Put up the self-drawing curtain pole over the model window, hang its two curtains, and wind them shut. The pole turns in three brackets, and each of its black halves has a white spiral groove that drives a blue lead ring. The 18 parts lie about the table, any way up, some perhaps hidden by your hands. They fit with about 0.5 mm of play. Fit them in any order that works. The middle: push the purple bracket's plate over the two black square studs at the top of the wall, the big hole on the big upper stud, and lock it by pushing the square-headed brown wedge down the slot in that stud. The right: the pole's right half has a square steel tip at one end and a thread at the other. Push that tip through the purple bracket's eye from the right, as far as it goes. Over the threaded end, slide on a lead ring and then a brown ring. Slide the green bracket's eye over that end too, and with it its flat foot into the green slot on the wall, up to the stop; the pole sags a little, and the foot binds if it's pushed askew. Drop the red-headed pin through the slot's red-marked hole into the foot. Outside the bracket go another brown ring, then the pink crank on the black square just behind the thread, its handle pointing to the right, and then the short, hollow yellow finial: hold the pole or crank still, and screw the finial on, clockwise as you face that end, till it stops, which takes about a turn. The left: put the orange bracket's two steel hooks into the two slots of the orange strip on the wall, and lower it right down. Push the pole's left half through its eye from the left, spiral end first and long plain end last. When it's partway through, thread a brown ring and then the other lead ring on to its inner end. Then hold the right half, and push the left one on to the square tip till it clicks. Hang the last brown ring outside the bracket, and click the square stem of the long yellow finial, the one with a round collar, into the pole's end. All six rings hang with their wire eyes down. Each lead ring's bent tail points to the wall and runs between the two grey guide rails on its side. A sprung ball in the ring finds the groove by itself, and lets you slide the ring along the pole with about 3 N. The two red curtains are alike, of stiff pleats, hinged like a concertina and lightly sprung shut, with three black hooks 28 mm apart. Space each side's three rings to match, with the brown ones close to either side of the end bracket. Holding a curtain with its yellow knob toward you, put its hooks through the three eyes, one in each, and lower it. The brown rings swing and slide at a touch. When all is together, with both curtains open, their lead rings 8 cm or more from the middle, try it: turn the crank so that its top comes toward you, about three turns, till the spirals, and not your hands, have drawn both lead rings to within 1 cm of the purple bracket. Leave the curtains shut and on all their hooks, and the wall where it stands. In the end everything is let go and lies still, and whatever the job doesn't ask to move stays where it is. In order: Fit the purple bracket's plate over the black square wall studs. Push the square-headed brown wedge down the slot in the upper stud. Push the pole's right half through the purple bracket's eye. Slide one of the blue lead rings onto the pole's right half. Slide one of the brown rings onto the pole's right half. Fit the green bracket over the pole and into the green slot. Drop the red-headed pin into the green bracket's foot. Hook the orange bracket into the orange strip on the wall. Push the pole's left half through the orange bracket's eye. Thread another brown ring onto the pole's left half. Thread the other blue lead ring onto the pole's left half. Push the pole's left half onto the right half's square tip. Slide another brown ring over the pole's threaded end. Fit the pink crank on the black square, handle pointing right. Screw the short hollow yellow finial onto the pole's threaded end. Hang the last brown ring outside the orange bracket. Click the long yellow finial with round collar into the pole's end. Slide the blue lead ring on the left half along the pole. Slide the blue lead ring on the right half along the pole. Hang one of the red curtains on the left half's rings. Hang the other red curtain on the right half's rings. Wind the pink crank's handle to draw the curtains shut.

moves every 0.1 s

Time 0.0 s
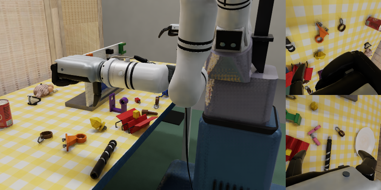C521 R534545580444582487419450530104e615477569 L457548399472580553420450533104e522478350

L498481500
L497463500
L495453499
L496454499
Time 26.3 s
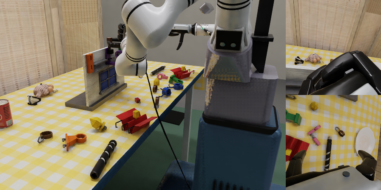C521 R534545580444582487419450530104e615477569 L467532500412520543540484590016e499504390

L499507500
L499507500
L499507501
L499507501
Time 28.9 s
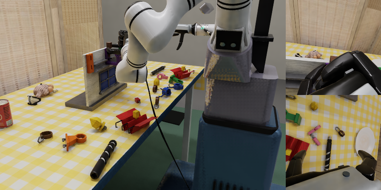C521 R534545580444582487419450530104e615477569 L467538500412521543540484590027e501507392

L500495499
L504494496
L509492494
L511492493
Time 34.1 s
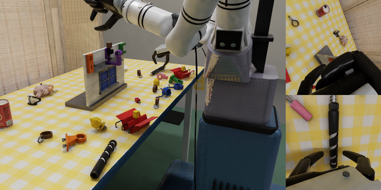C521 R525580603484598508412482544039e597489570 L465510436441571538460434563027e527477347

L499496492503498496500
L499497493502498497500
L499497492502498497500
L500496493502498497500
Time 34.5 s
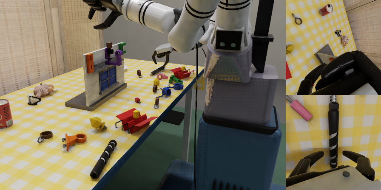C521 R525580603484598508412482544039e597489570 L464509433444573539455434560028e528474346

L499497493502498498500
L500498497
hold
hold
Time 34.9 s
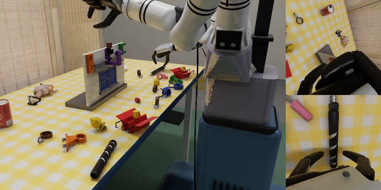C521 R525580603484598508412482544039e596489570 L464508432444573539454433559028e529473346

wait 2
R499508501499500497500
R497516502497500494500
R497518502496500493500
R498518502497500494500
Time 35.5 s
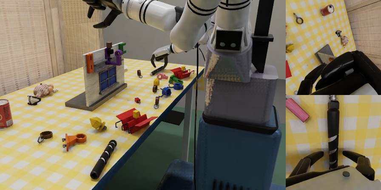C521 R524586604491600504411490545039e593490570 L464508432444573539454433558028e529473346

R499514501499500497500
R500511500
R500507500500500499487
R500505500500500499487
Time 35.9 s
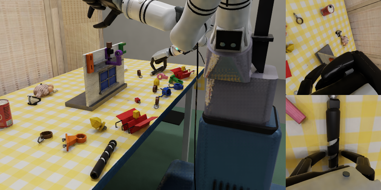C521 R523590604493600504411492545029e591492569 L464508432444573539454433558028e529473346

R500503501500500500471
R501501500500500500476
R501500500500500500484
R502500500500500500484
R502500501500500500484
R502497501
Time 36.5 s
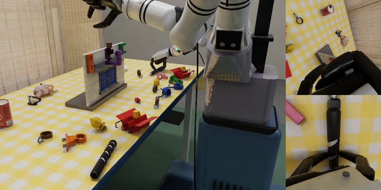C521 R523590604493600503411492545020e591492569 L464508432444573539454433558028e529473346

R502493501
R502485502
R501478503
R499474504
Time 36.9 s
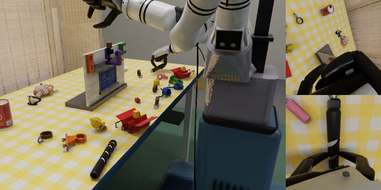C521 R524585603494600503411493545020e592487570 L464508432444573539454433558028e529473346

R499473503
R499483503
R499493503
R500498502
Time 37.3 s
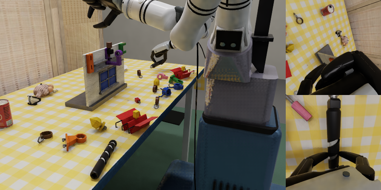C521 R524580604494600503411493545020e593482572 L464508432444573539454433558028e529473346

R500498502
R500498501
R500498501
R500498502
R500498502
R500498502
R500498502
R500498502
R500498502
hold
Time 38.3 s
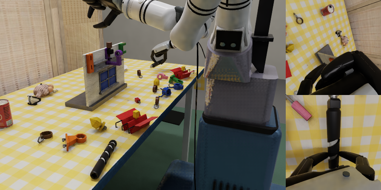C521 R524579604493600504411492545020e593482572 L464508432444573539454433558028e529473346

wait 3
R496498495494505503490
R492495490489511505490
R489493487487513506490
R488493486486513506490
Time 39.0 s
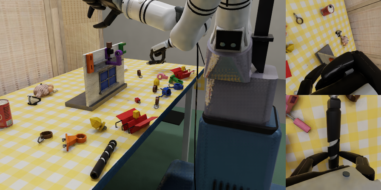C521 R521577600486599490419494559020e592480572 L464508432444573539454433558028e529473346

R489493487487513506490
R489493486487513506490
R490493486486514506490
R490492487487514506490
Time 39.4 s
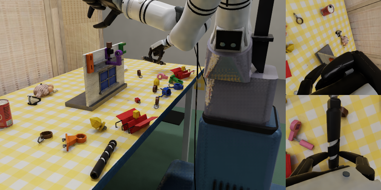C521 R517575595474594475433501574020e589478572 L464508432444573539454433558028e529473346

R490491486487513506490
R489491485487513506490
R489491486487513505490
R490492485487514505490
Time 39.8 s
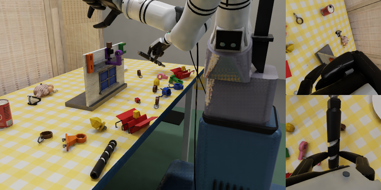C521 R513571589461585465448512585020e587476572 L464508432444573539454433558028e529473346

R490491485487514505490
R490491484487514505490
R490490484488514506490
R491491484488514505490
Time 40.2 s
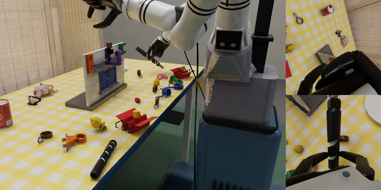C521 R509568583447575460466524591020e584474571 L464508432444573539454433558028e529473346

R491492483487513505490
R490491482487514505490
R491490483488514505490
R490490482488514505490
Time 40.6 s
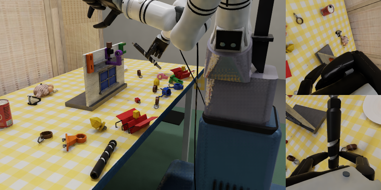C521 R506564576434563460482539591020e581473571 L464508432444573539454433558028e529473346

R491492481487514504490
R491492480487514504490
R491492480488514505490
R491492480488514504490
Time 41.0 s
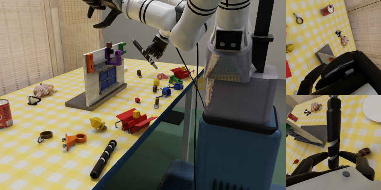C521 R502560569422552466498554584020e578474570 L464508432444573539454433558028e529473346

R492492480487514504490
R491491480487514505490
R492492479488514504490
R491492478488514504490
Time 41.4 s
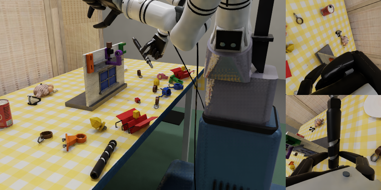C521 R499556562412541476512568572020e575475569 L464508432444573539454433558028e529473346

R492492479488514504490
R492492479488514504490
R492492479488514503490
R492492478488514503490
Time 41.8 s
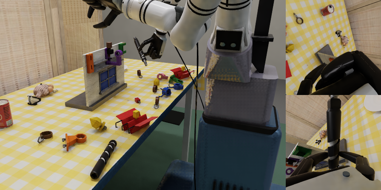C521 R496553554406533490522580556020e571477567 L464508432444573539454433558028e529473346

R492492478488514504490
R492492478488514504490
R492492477488514503490
R492492476487514503490
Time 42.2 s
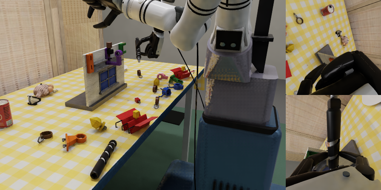C521 R493549546404527506528589536020e567480565 L464508432444573539454433558028e529473346

R492493475487514503490
R492494475488514503490
R492494474487514503490
R493494473487514503490
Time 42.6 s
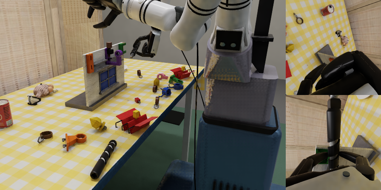C521 R490546536406525523529595512020e562482562 L464508432444573539454433558028e529473346

R493495474488512502490
R494496476490509502490
R495497481492508502490
R497498488495504501490
